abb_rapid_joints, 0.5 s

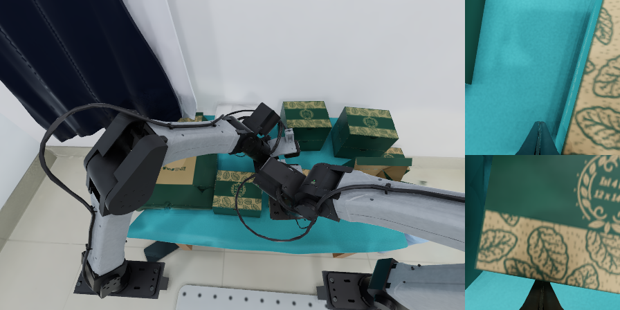R joints 56 83 51 -47 14 51, 183 -110 68, 29 0 -96, 6 -100 1, 0. L joints -45 124 88 -24 17 32, 328 -97 48, 13 -56 -82, -99 -15 -6, 0. Camera -22 6 623, 55 5 -83, 5 -100 -3
T_ROB_R: MoveAbsJ [56.3,83.5,50.5,-47.4,13.9,51.4], vmax, fine, tool0;
T_ROB_R: g_MoveTo 0.0;
T_ROB_L: MoveAbsJ [-45.5,123.6,88.1,-23.7,17.1,31.7], vmax, fine, tool0;
T_ROB_L: g_MoveTo 0.0;

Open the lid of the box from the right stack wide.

T_ROB_R: MoveAbsJ [56.0,82.6,53.0,-49.0,15.9,51.3], vmax, fine, tool0;
T_ROB_L: MoveAbsJ [-45.7,124.1,88.1,-23.7,18.5,32.3], vmax, fine, tool0;
